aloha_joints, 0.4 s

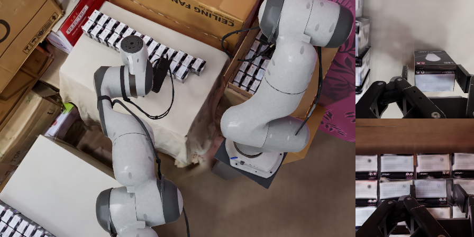R joints -71 31 -5 -137 75 157 32, 112 -735 -54, 34 -1 -94, 2 -100 2, 54. L joints -51 58 -4 -63 5 116 -65, 455 -295 51, -2 8 -100, -18 98 8, 66. Camera 124 -16 1362, 11 -18 -98, -86 -51 0
[-0.884, 1.008, -0.067, -1.097, 0.087, 2.030, -1.129, 0.76, -1.231, 0.539, -0.091, -2.394, 1.301, 2.741, 0.560, 0.62]

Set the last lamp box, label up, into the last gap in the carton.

[-0.883, 1.001, -0.066, -1.103, 0.086, 2.030, -1.128, 0.82, -1.231, 0.539, -0.091, -2.394, 1.299, 2.741, 0.560, 0.62]
